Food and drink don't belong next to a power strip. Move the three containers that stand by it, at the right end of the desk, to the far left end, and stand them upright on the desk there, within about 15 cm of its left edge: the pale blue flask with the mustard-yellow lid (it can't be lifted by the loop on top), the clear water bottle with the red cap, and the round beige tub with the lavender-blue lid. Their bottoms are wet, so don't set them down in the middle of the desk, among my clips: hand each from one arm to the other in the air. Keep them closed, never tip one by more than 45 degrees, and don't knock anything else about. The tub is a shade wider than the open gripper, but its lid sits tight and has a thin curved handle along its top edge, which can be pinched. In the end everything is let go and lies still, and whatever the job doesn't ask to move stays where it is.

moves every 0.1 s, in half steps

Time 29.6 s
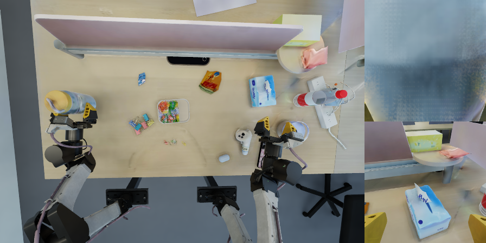C597 R602646236525524594597501474085 L407655251504503600600500496083

R602504507504548500500 L411504521502464500490
R596504505504544500500 L419506520502466500490
R602510501504544500500 L413506519500464500490
R606512502504542500500 L407506521500462500490
R614516502504544500500 L397506521502460500490
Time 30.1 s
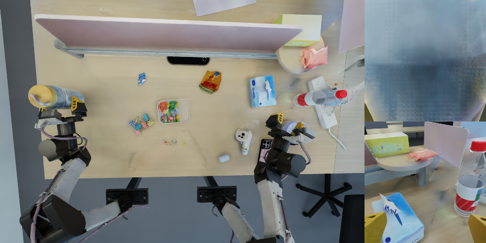C597 R618648238545522586588501453085 L393657256486504599599501514083

R586512497502534500500 L421502514502468500490
R584512496502528500500 L421504512502466500490
R588512497504524500500 L421504514502466500490
R592516497504524500500 L417502516502464500490
R580520496502520500500 L420502510502466500490
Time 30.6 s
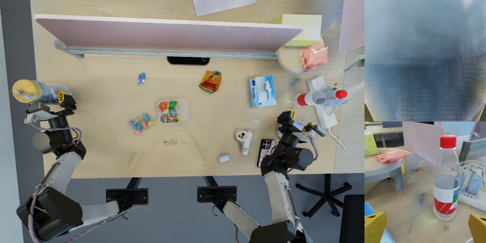C597 R632651239557521579581500442085 L380659260469504595595501531083

R566514497502516500500 L430500508504470500490
R558510497502512500500 L440498507504474500490
R552510497502510500500 L448500505502478500490
R546508498502508500500 L454498502502480500490
R540510498502506500500 L460496502502482500490
